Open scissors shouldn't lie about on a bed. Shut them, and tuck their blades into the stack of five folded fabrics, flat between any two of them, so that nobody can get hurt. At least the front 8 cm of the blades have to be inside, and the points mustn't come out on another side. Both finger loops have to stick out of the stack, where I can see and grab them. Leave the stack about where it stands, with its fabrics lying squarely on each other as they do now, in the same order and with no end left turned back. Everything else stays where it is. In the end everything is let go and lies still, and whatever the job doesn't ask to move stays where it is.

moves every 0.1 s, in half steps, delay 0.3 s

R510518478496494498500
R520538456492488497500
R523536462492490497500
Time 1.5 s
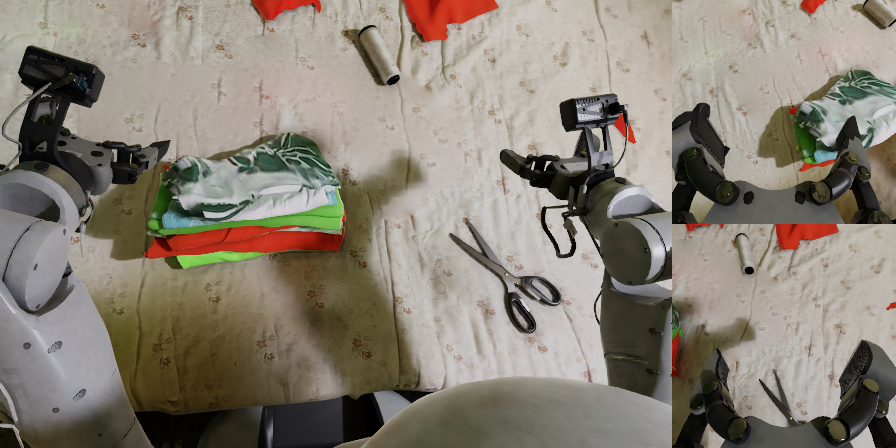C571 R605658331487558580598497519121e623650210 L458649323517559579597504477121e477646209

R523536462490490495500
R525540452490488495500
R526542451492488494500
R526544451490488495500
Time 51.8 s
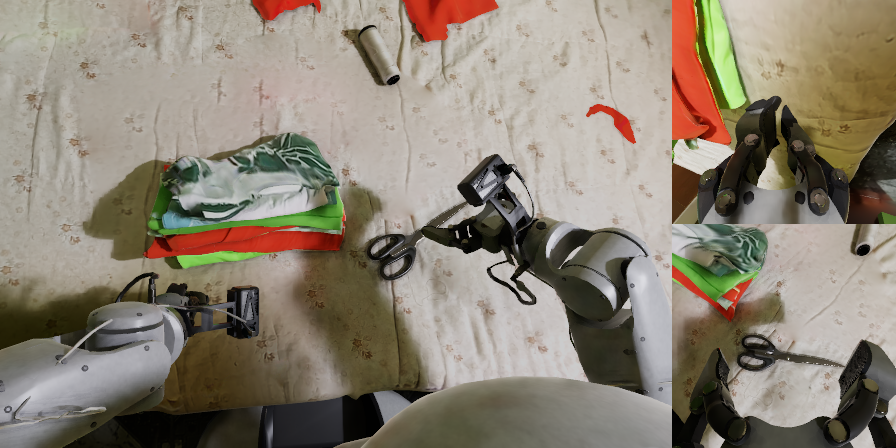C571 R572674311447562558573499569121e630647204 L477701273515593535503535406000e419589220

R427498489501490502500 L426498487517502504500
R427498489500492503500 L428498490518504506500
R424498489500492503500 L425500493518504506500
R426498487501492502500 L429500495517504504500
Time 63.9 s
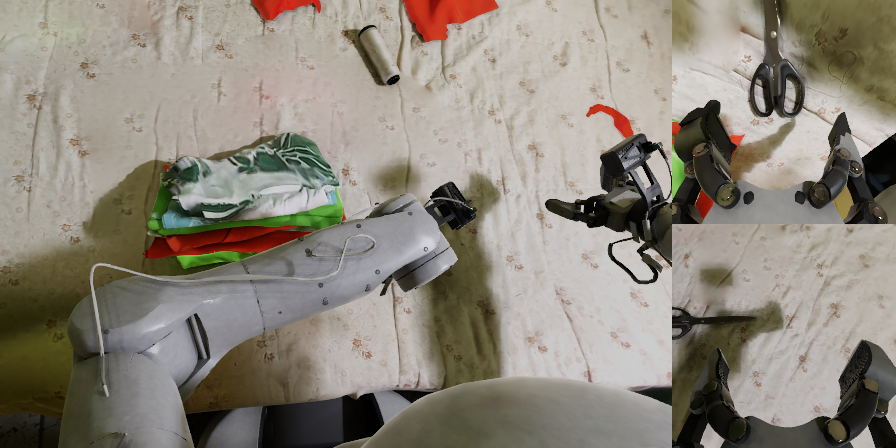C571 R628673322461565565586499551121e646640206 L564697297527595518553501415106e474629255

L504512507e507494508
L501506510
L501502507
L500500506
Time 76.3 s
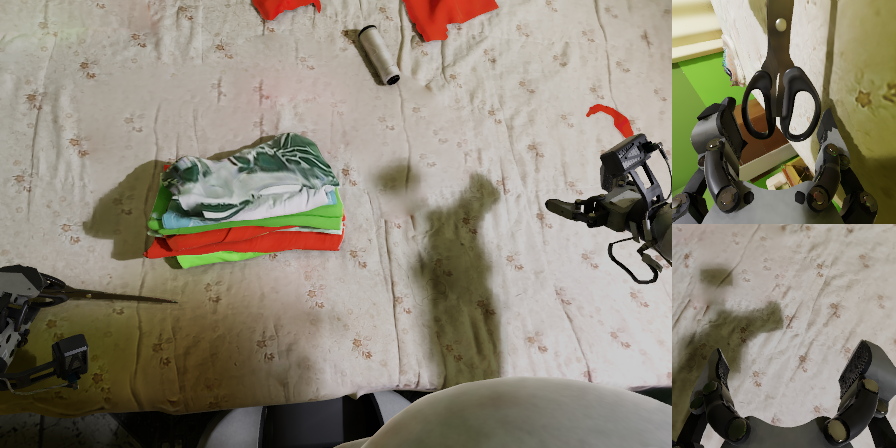C571 R628673322461565565586499551121e646640206 L422698280516546587481588457081e419590212

L447500524515500503490
L453498538518500503490
L459496548517496504490
L469494550513492502490
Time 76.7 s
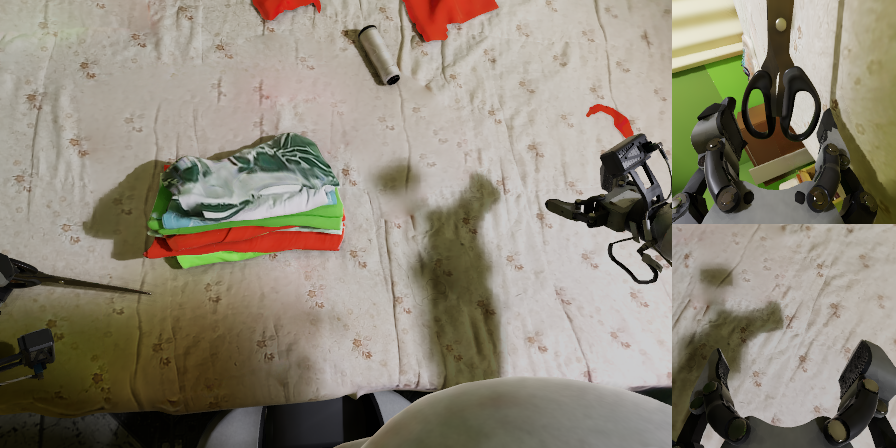C571 R628673322461565565586499551121e646640206 L412697286522534591477593471081e423602209

L479492552511492501490
L485494547511494501490e528540518
L489496533507496502490e525534513
L488496526507494502490
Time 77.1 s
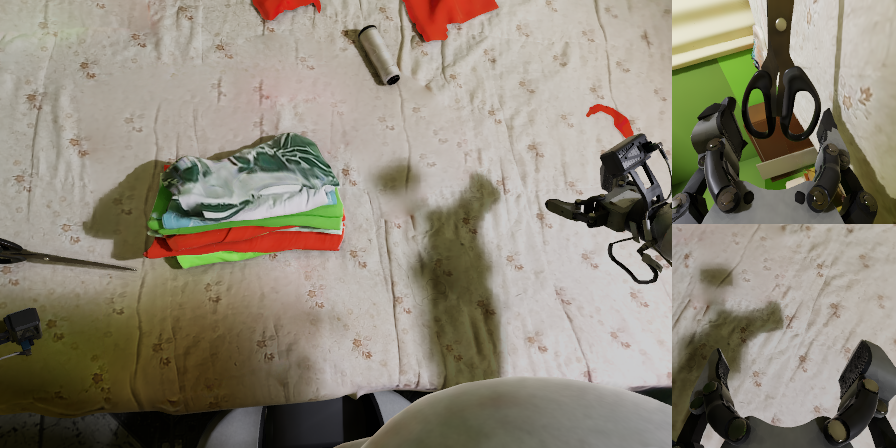C571 R628673322461565565586499551121e646640206 L406697295520526595476595479081e428614211

L491498521506494500490
L499500520506496500490
L499498517
L499498514
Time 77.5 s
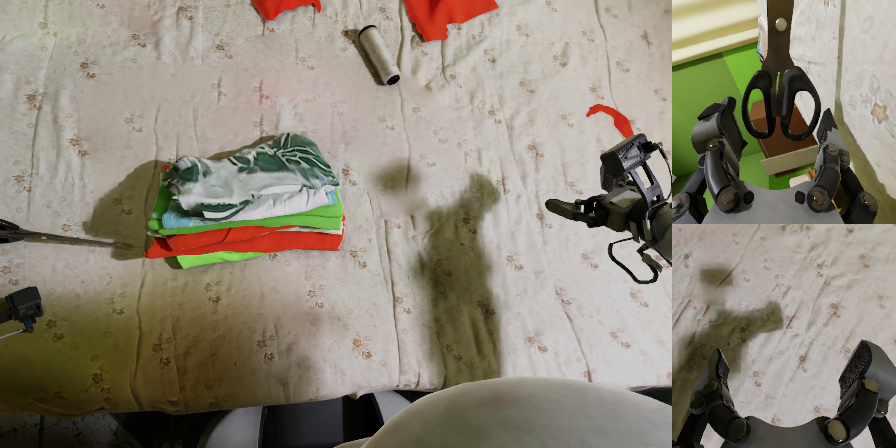C571 R628673322461565565586499551121e646640206 L405697301518521596476596483081e433619214

L503500513503498500490
L503504510e514516501
L505504506503498500490e513514497
L497500503504494499490
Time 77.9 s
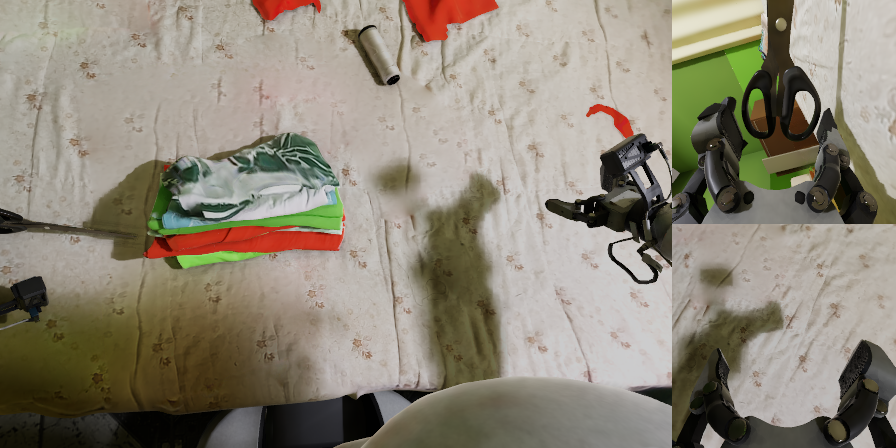C571 R628673322461565565586499551121e646640206 L405697305517519597476596485081e435621216

L496502498
L497502497
L496500495
L496502495
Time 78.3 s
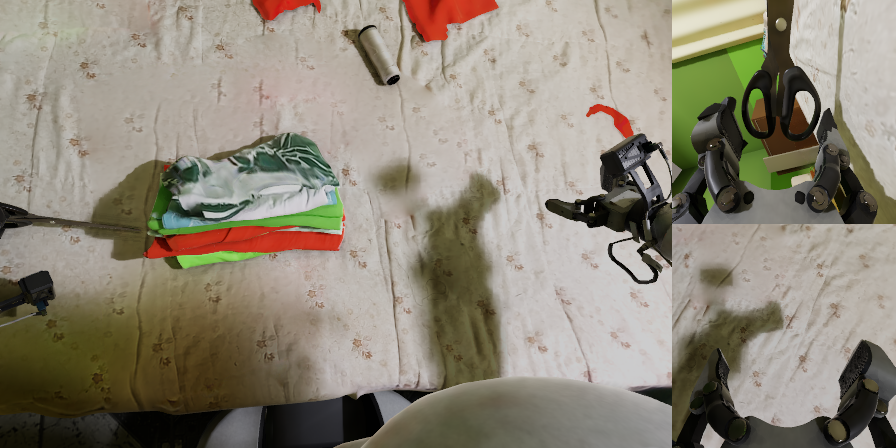C571 R628673322461565565586499551121e646640206 L407697307516517597477596487081e436623217

L497502497
hold
hold
hold
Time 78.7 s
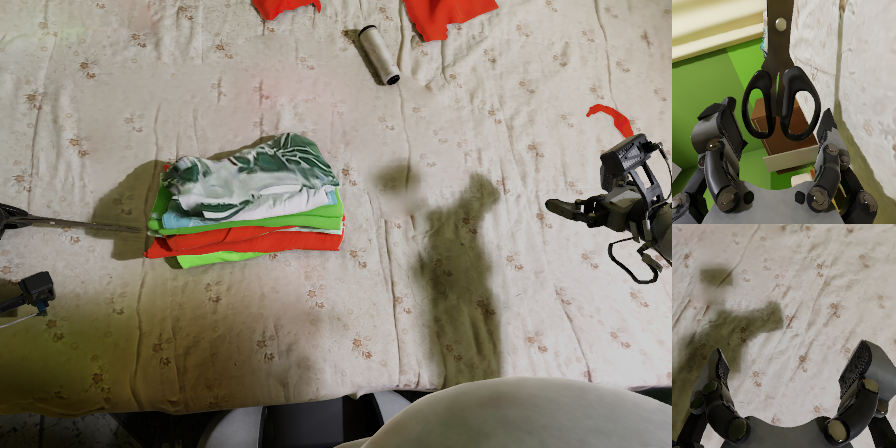C571 R628673322461565565586499551121e646640206 L406697306515517597476596487081e436624216

R470500496
R440500491501494502500
R439502487501492502500
R441504487501494502500
R431502488501492502500
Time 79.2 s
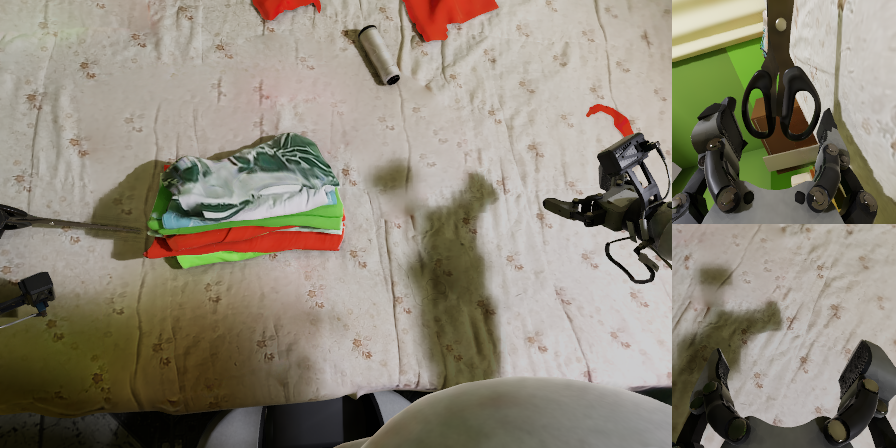C571 R625673322461565566586499552121e646641205 L406697306515517597476596487081e437624216

R424502486500492503500
R426500484500492503500
R424500486501492502500
R424502486501492502500
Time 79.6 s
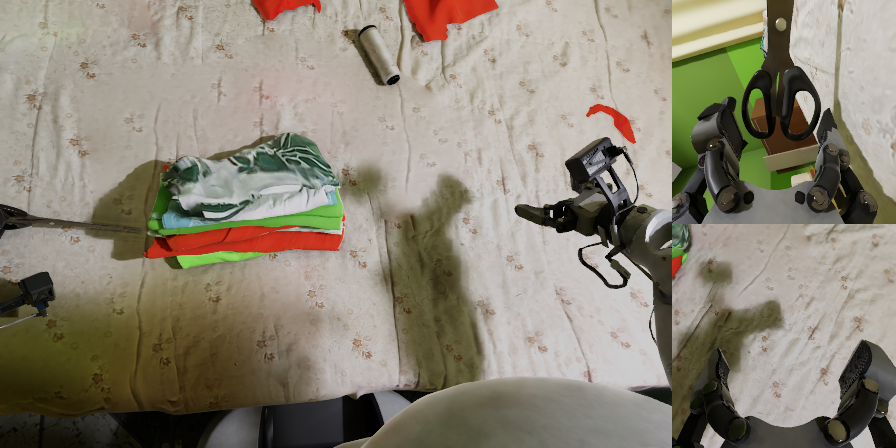C571 R612673320457564564583499556121e642642204 L406697306515517597476596487081e437624216

R423502484500490503500
R424500486500492503500
R426498487501492502500
R422498486501490502500
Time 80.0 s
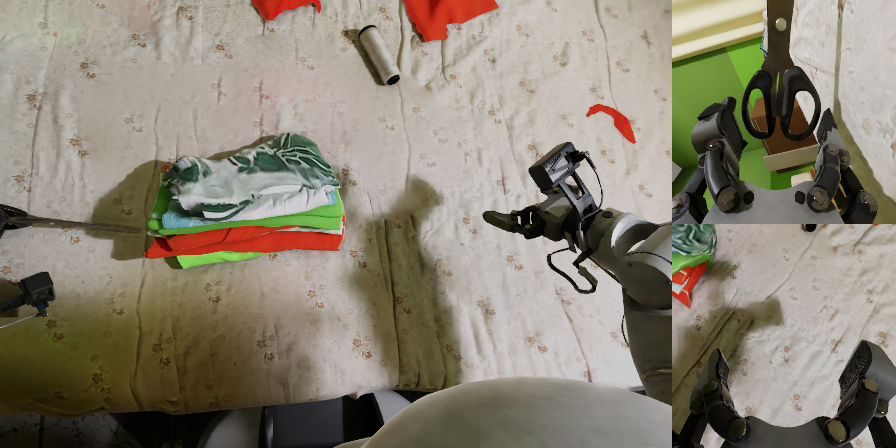C571 R598674317453563562579499561121e638644204 L406697306515517597476596487081e437624216

R423498487501492502500
R423498487500492503500
R423498487501492504500
R423498487503492503500
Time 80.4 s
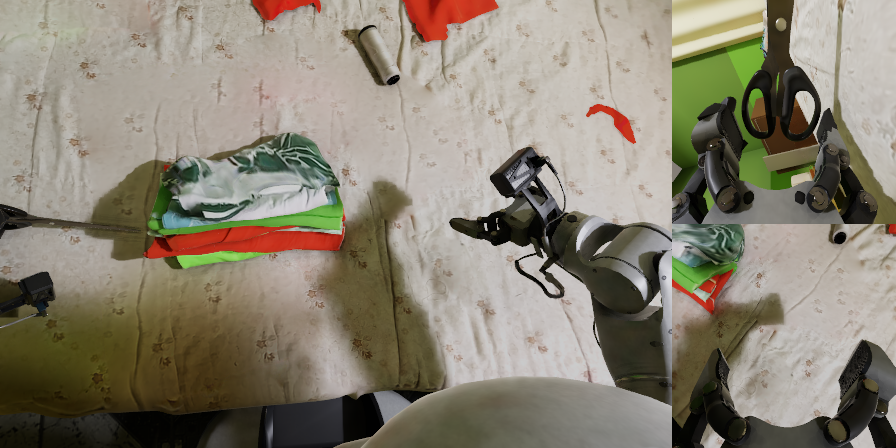C571 R583674314450563559576499565121e634646204 L406697306515517597476596487081e437624216

R423498487501490502500
R423498487501490502500
R426498487501492502500
R424498486500492503500
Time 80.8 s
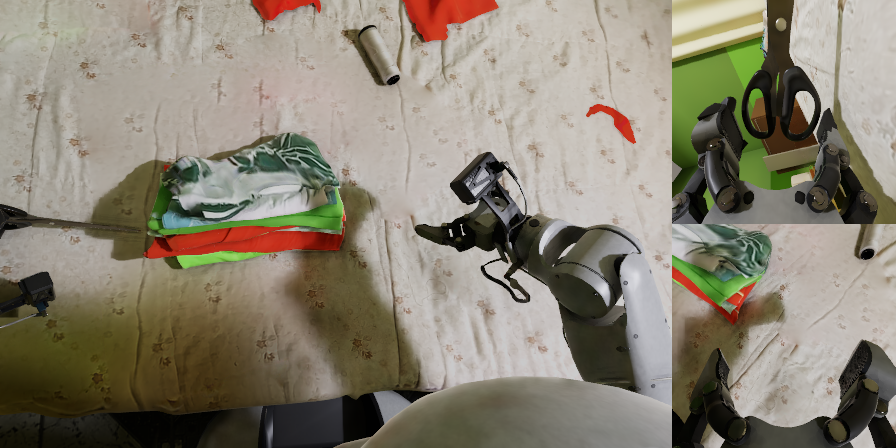C571 R569674311446562557572499570121e629648205 L406697306515517597476596487081e437624216

R423498487500492503500
R423500487500492503500
R423500487500492503500
R424500489501492502500
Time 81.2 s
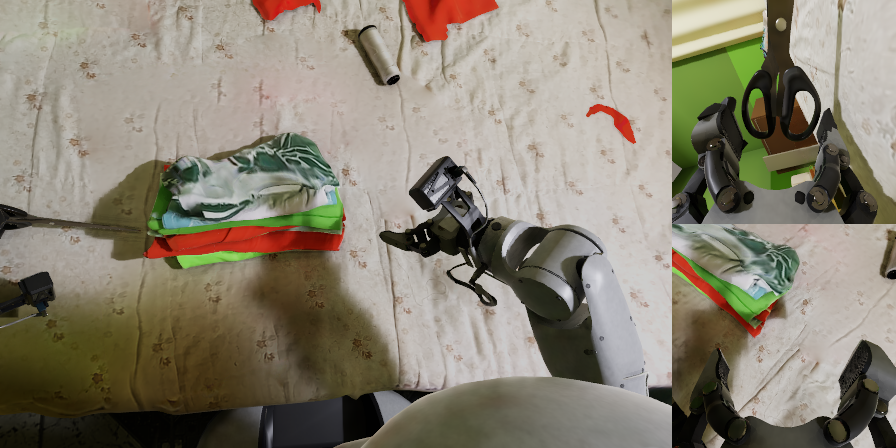C571 R554674309442561554567499574121e623649208 L406697306515517597476596487081e437624216

R423498490503492503500
R431498491501494502500
R431502493
R427504494
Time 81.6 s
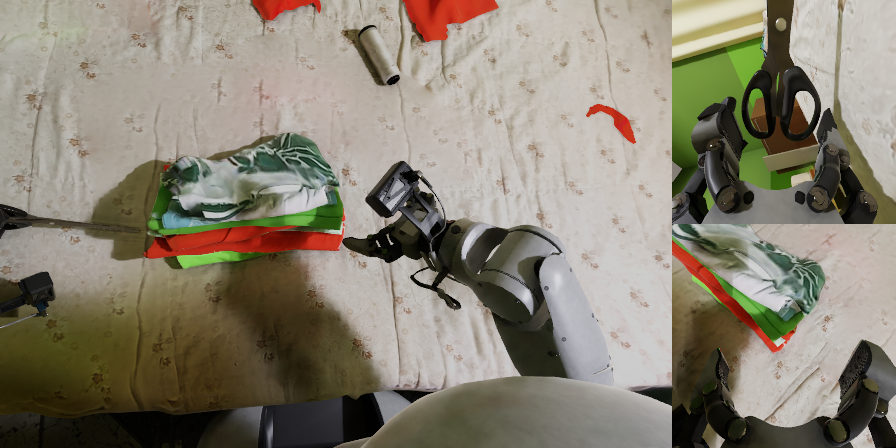C571 R540674306439560551563499577121e617651210 L406697306515517597476596487081e437624216

R441502496500498503500
R442504497
R435508501
R446504499
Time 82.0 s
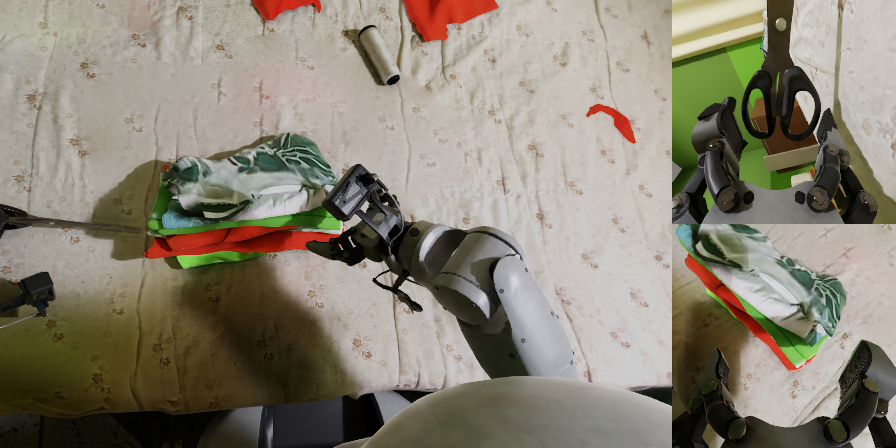C571 R526675305438560550562499579121e610651213 L406697306515517597476596487081e437624216

R455502499
R456504501
R453504498
R470500499
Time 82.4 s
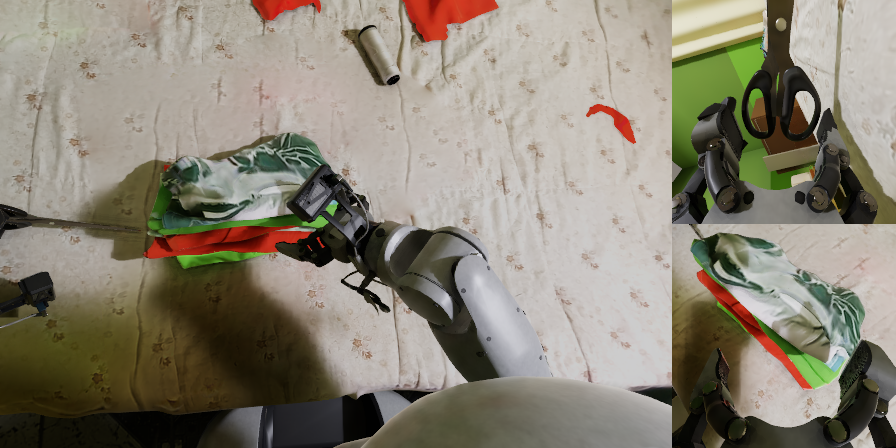C571 R516677305437560550562499579121e604651215 L406697306515517597476596487081e437624216

R479504500
R479506500
R479506500
R484502500
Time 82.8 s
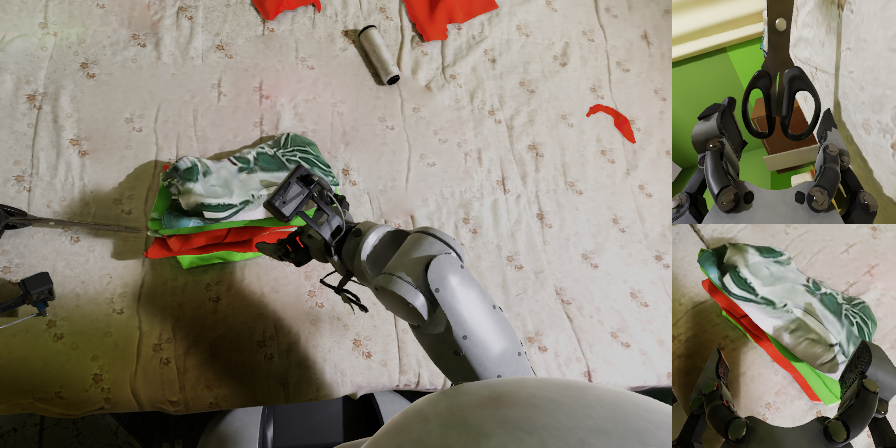C571 R510678305437560550562499579121e600650217 L406697306515517597476596487081e437624216

R490506501
R493510501
R496510501
R497508500
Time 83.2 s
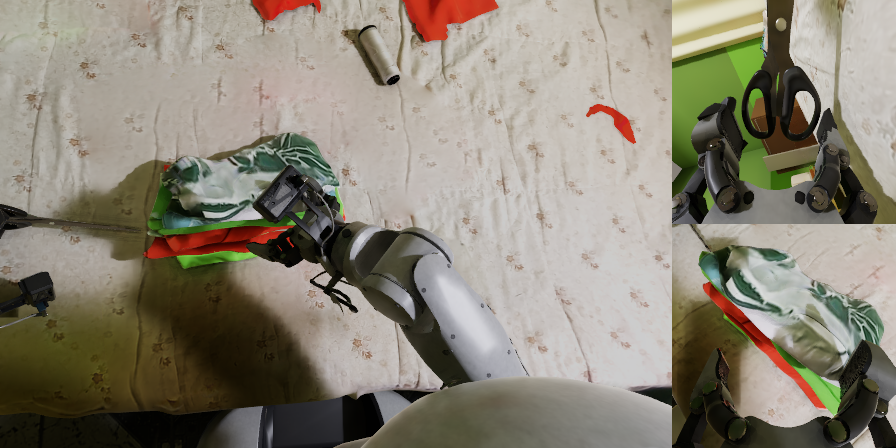C571 R507679305437560550562499579121e598650218 L406697306515517597476596487081e437624216

R499510498
R499512498
R500512497
R500512497
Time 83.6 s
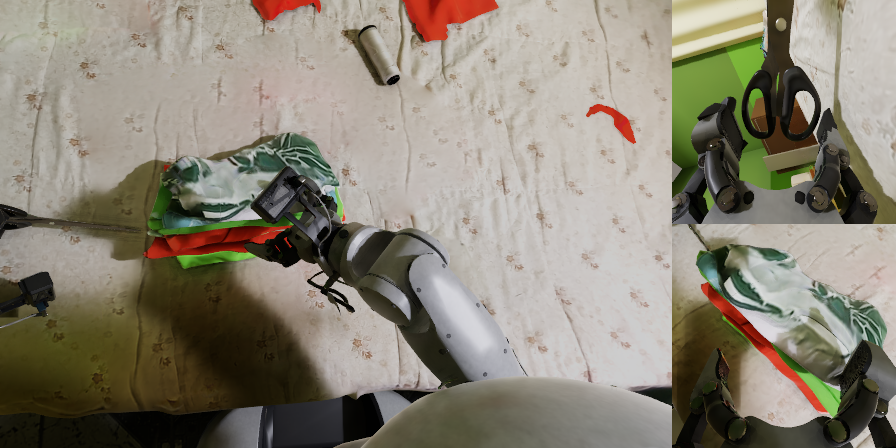C571 R506681305437559550562499579121e598650218 L406697306515517597476596487081e437624216

R500510497
R502510496
R502510496
R502510496
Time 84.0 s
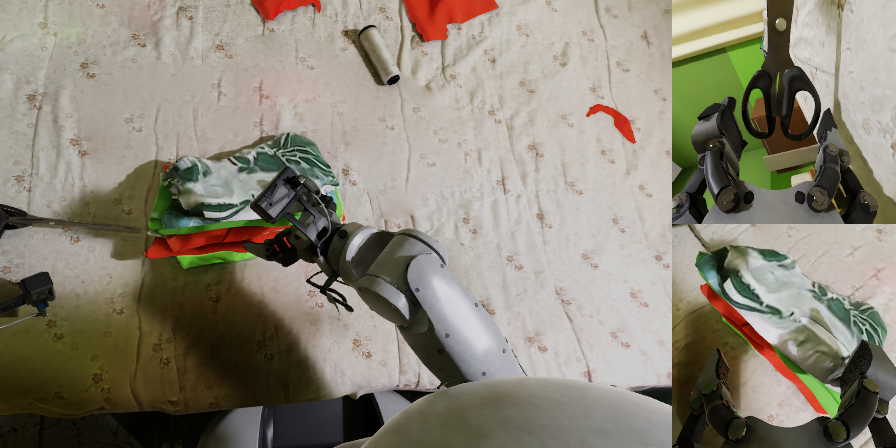C571 R506681306436558551562499579121e598650218 L406697306515517597476596487081e436623216

R502508496
R502508496
R502510496
R502510496 L511498498500500503490
R502510496 L522498495
R502510496 L532502491497502503490
R502508496 L529504491
R502508496 L525504492e499498477
R502510496 L513504494e506506482
R502510496 L506498498
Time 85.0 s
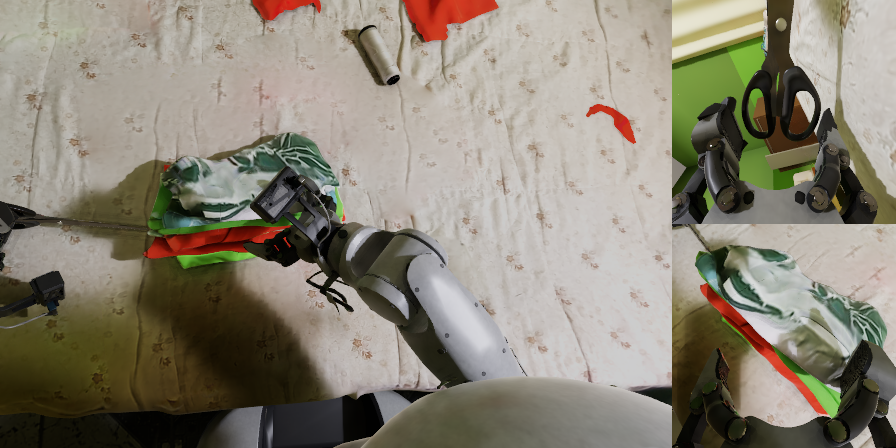C571 R506681306436558551562499579121e598650218 L410696306513517598475596487081e434621212

R502510496 L510500499
R502510496 L514502498
R502508496 L510502497
R502508496 L507504496499502496490e509512489
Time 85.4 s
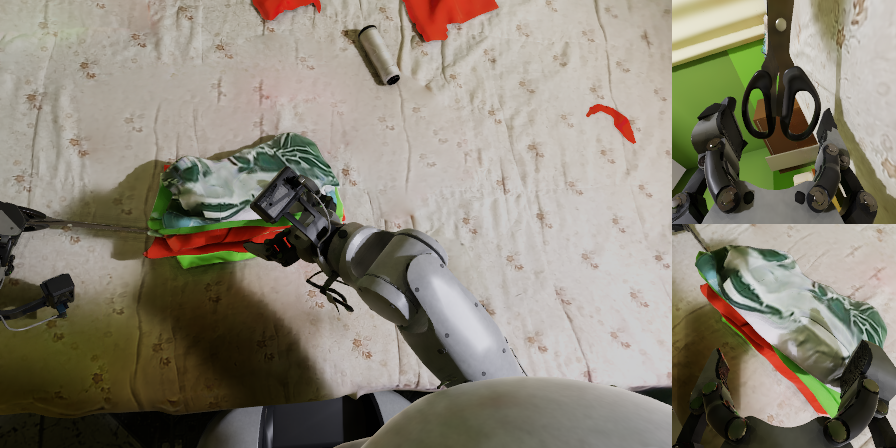C571 R506681306436558551562499579121e598650218 L413697306514517597475596487081e433620209

R502510496 L507504496499502490490e514516488
R502510496 L503500497501500486490
R500508494 L504498502501500486490
R500508494 L507498505501502489490
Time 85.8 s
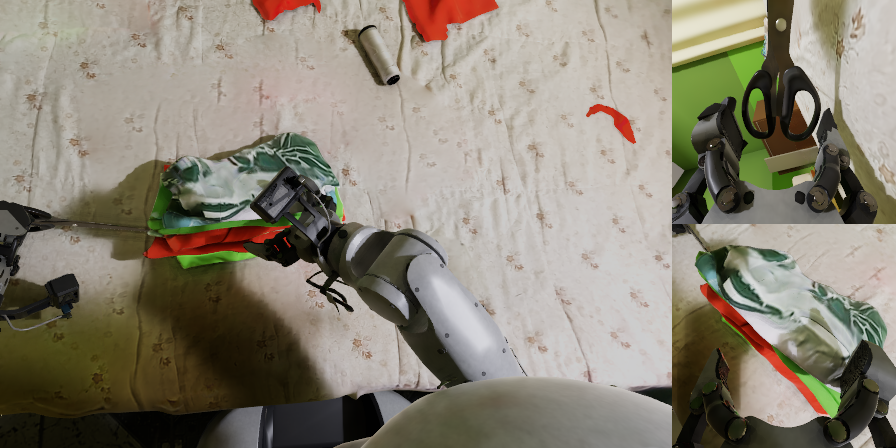C571 R506681306437558551562499579121e598650218 L415697305515518597477596486081e434621208

R500508494 L508496506502502493490
R500508494 L507498505
R500508494 L507498505e507508496
R500508494 L507496505
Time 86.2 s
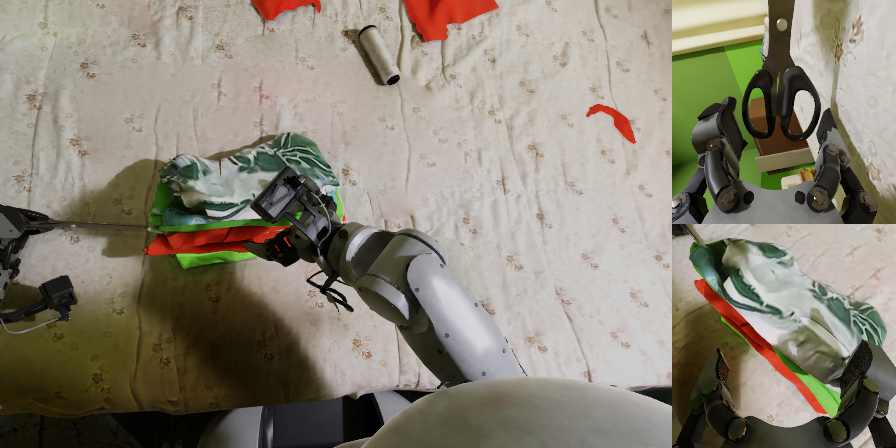C571 R506681306437558551562499579121e598650218 L414697304516517597485598486081e435623207

R500508494 L504496502
R500508494 L504500502
R500508494 L504500502
R500508494
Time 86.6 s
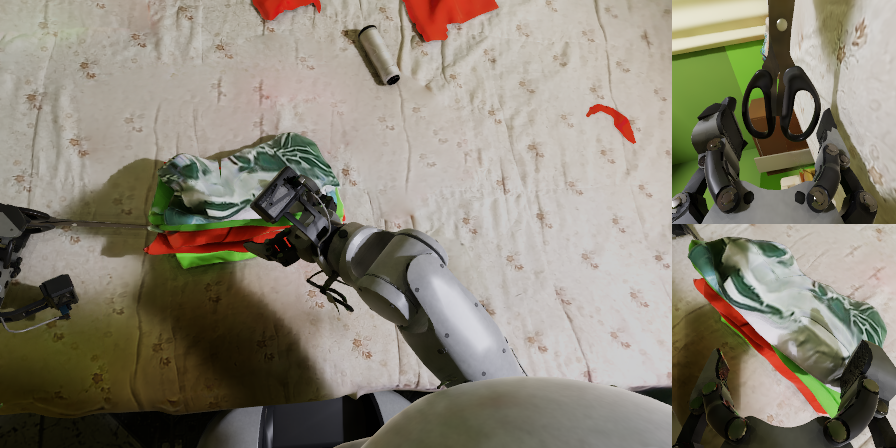C571 R506681306437558551562499579121e598650218 L415697305516516597485598486081e436623207

R500508494
R500508494
R500508494
R500508494
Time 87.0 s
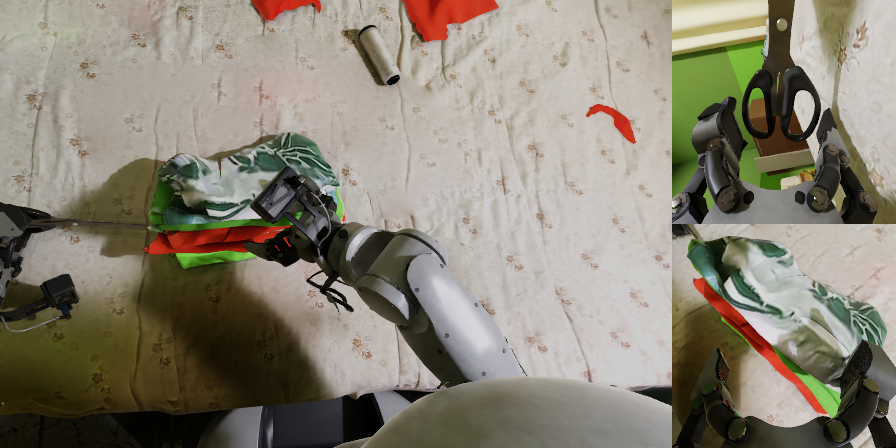C571 R506681306437558551562499579121e598650218 L415697305516516597485598486081e436624207

R500512494
R500514494
R500514494
R500514494
R500512494
R500512494
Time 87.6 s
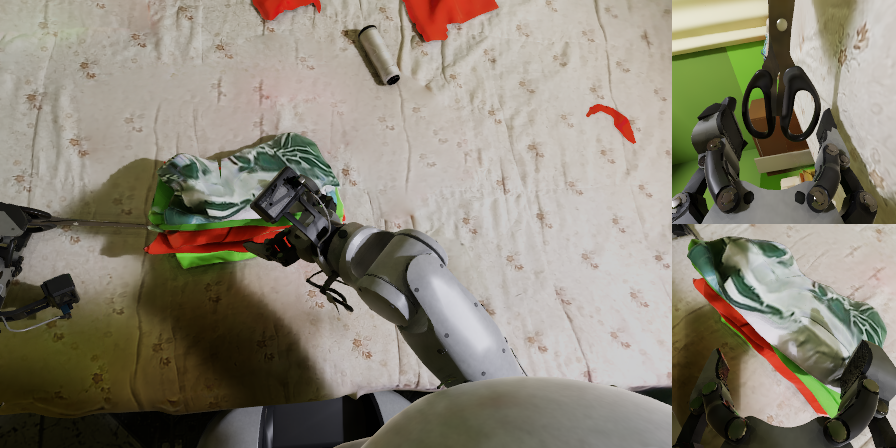C571 R506681306437558551562499579121e598650218 L415697305516516597485598487081e436624207

R500512494
R500512494
R500512494
R500512494
R500512494 L504500505499502498490
R500512494 L509500508499504498490
R500512494 L507498508
R500512494 L508500506498502501490
R500512494 L511502504497500500490
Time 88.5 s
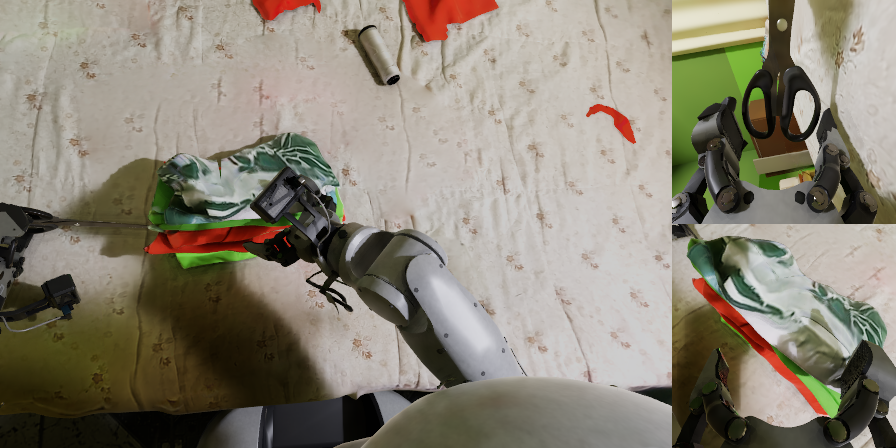C571 R506681306437558551562499579121e598650218 L416697305517517597486598486081e436624207

R500512494 L510500502e504502486
R500512494 L511502501497500500490e504502483
R500512494 L511500501496498498490
R500512494 L510500499494500500490
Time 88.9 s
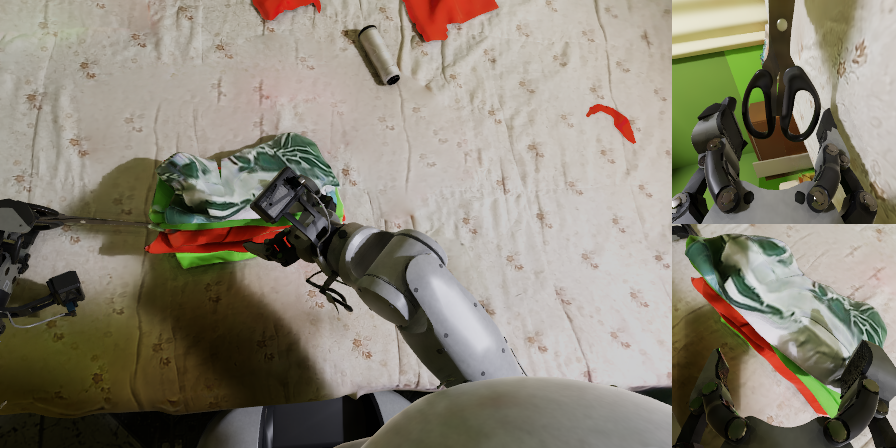C571 R506681306437558551562499579121e598650218 L418697306518518597486598485081e436623207

R500512494 L510500499490500501490
R500512494 L513504500484498500490
R500512494 L513502500484498500490
R500512494 L511502498480498501490
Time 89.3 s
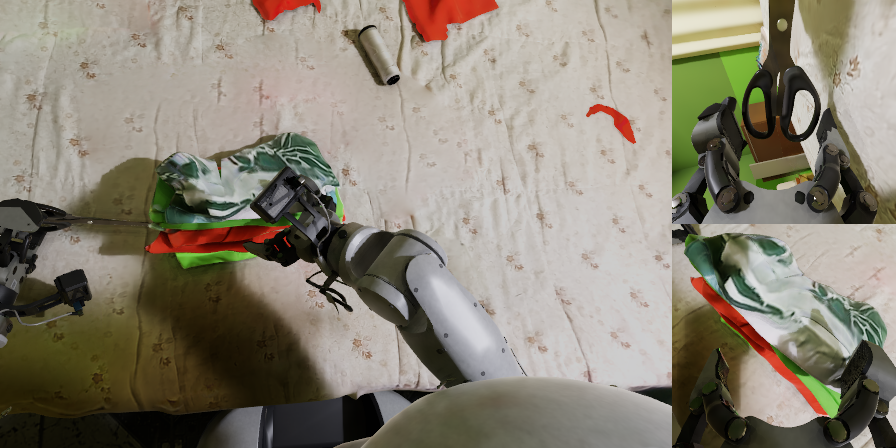C571 R506681306437558551562499579121e598650218 L420698307518522596487597480081e435622204

R500512494 L514506498473498499490e476464484
R500512494 L511502498477498501490e482470489
R500512494 L507500499477498501490
R500512494 L507504499473498499490
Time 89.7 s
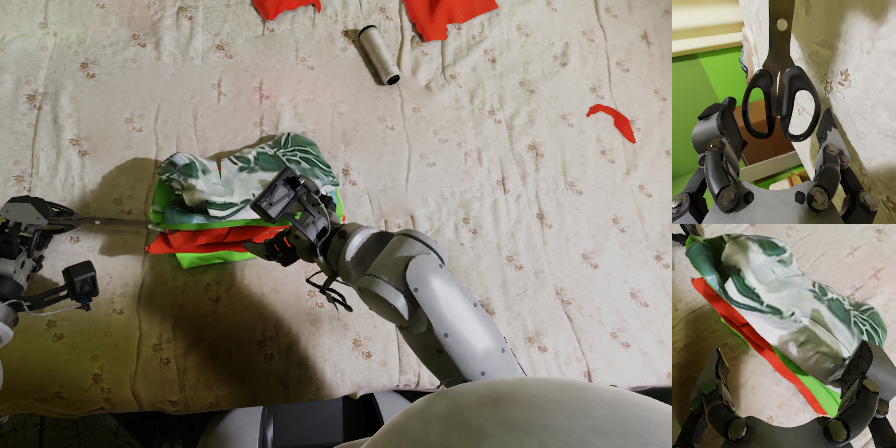C571 R506681306437558551562499579121e598650218 L423700307516536592488593466081e431616201

R502512493 L504500502479498500490
R502512493 L506502500479496500490
R500512494 L508504501473496499490
R500512494 L508502501476498500490
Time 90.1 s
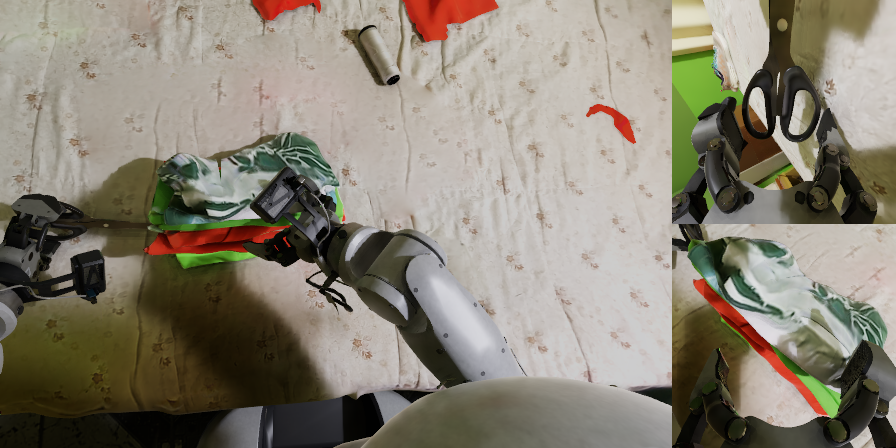C571 R506681306436558551562499579121e598650218 L425701306515553584489585449081e427610200

R503512495 L510504502477498498490
R503512495 L511508501473498497490
R500512494 L511506501477500498490
R500512494 L513506500477500498490
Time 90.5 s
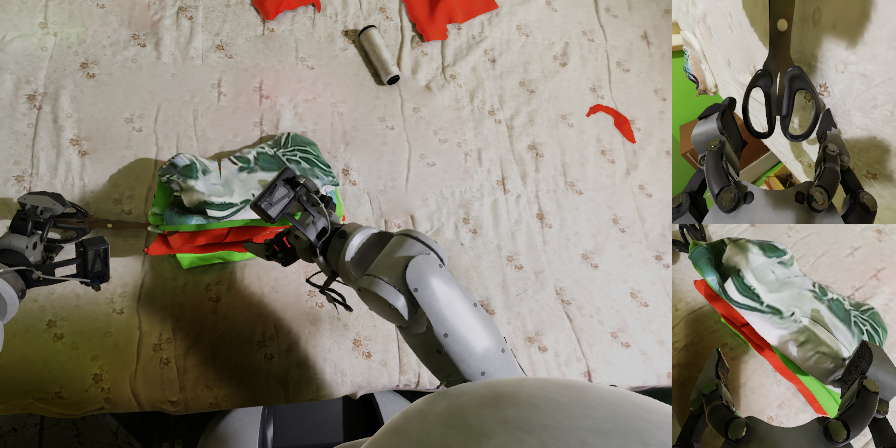C571 R506681306436558551562499579121e598650218 L427702306513567573491574434080e425606202

R502512493 L514512498475500495490
R502512493 L513510500478500495490
R502512496 L514512498478500495490
R502512496 L516514497476500494490
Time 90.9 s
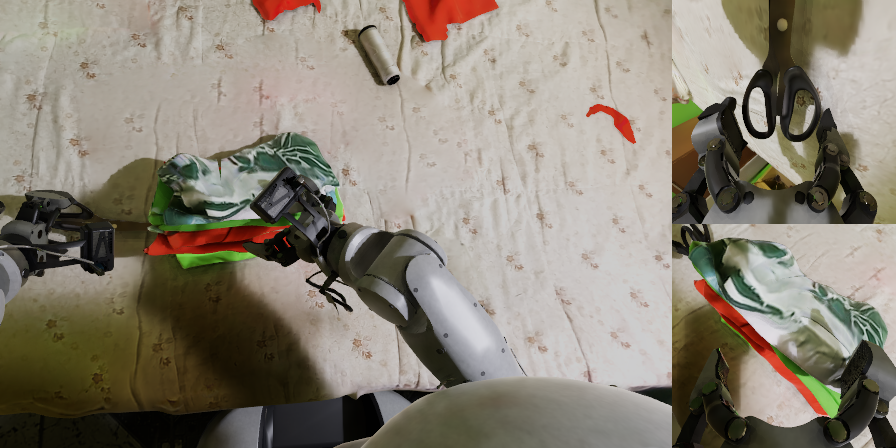C571 R506681306436558551562499579121e598650218 L428703306514579560493561421080e424605206

R502512493 L514512498478500493490
R502512493 L517512498478500493490
R502512493 L520514499476500494490
R502512493 L520512499481500493490
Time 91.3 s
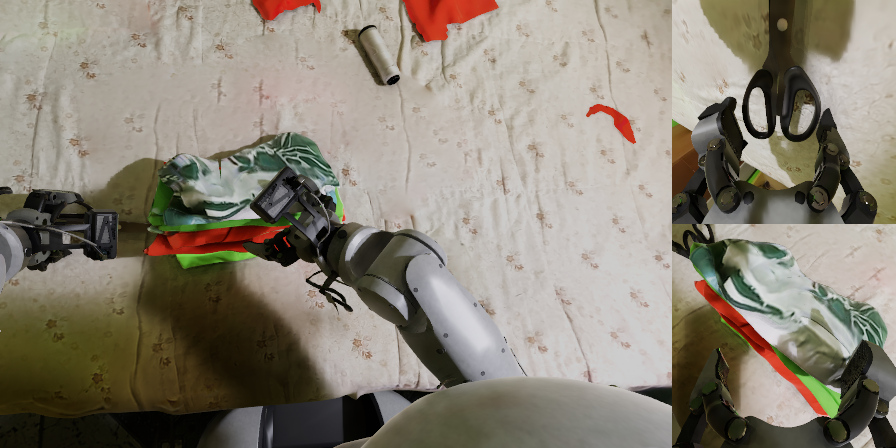C571 R506681306436558551562499579121e598650218 L430704306516587546495547412080e425607211

R502512493 L524510500488502492490
R502512493 L527508498489502491490
R502512493 L527506498492502491490
R502512493 L530504498496502493490
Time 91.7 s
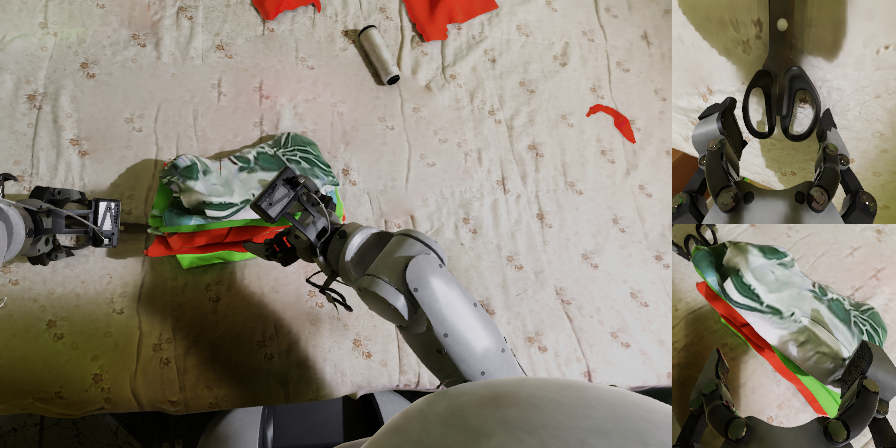C571 R506681306437558551562499579121e598650218 L430706305517593534497535406080e426610216

R500512494 L534504497498502491490e497492508
R500512494 L531504497498502491490e495490510
R501512492 L500500500500500500490
R501512492 L500500500
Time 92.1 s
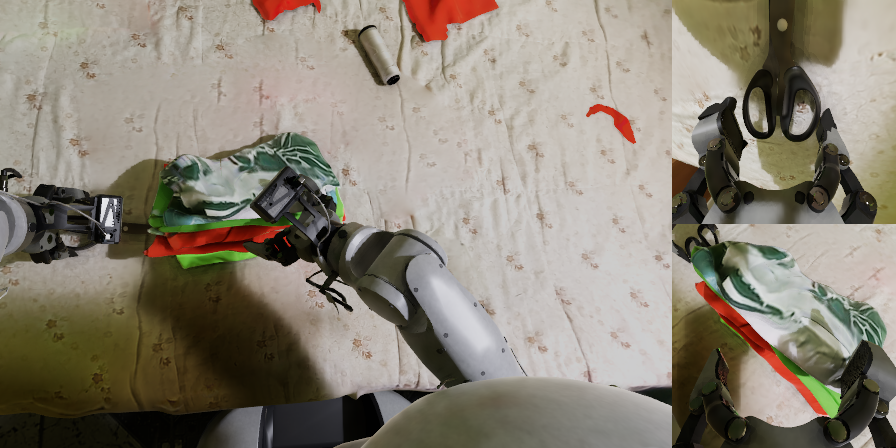C571 R506681306437558551562499578122e598650218 L432706305520593530497531405080e427610219

R501512492
R501512492
R502512493
R502512493
